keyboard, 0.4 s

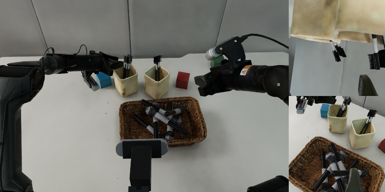R 164 492 505, -47 59 65, 81 0 58, 50. L -103 678 767, 80 39 46, -54 13 83, 32. Camera 834, 0 75 66, 100 0 0

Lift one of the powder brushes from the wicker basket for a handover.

R> x1 L> d15 r2 s21 i8 e12 j6 z9
